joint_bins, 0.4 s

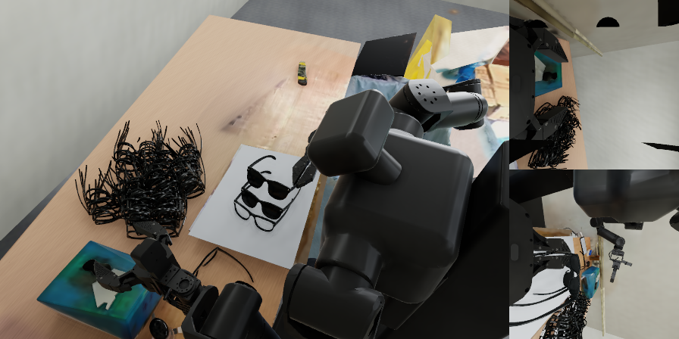R joints -115 -134 151 -129 -36 -18 66, 196 -172 159, 14 96 -23, 99 -14 1, 7. L joints 6 9 15 -157 12 70 -10, 483 245 260, 96 -11 -25, -12 -99 -2, 108. Camera 27 476 1008, 27 -58 -77, -90 -43 1

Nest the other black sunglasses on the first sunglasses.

124 125 138 134 134 121 127 0 128 128 128 128 128 128 128 255
